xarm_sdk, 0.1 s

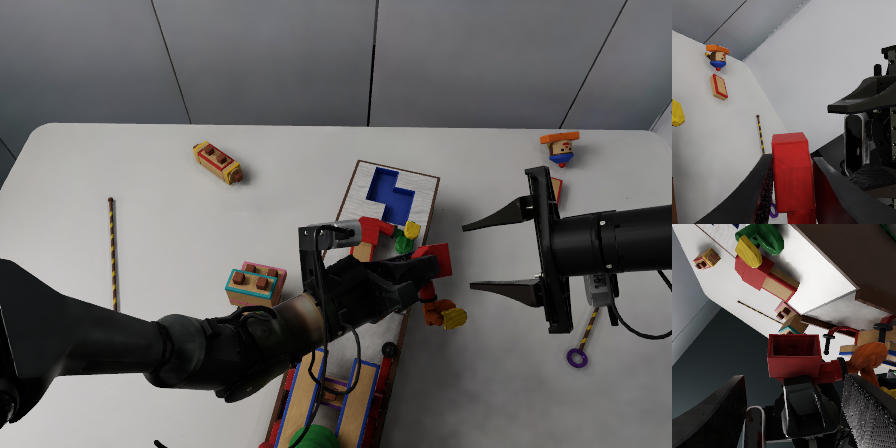R 249 -149 213, 22 80 -55, -84 -13 -53, 55. L 251 -84 189, 53 -84 -12, -44 -40 80, 21. Camera -35 5 665, 58 1 -81, 1 -100 0
right.set_servo_cartesian([249.2, -148.7, 213.2, -136.3, 40.0, -49.3])
right.set_gripper_position(502)
left.set_servo_cartesian([251.0, -83.9, 188.6, 98.7, -35.8, 27.5])
left.set_gripper_position(186)

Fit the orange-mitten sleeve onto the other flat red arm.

right.set_servo_cartesian([250.7, -149.8, 212.1, -136.8, 39.4, -49.2])
right.set_gripper_position(500)
left.set_servo_cartesian([251.0, -83.9, 188.8, 98.6, -35.8, 27.5])
left.set_gripper_position(68)
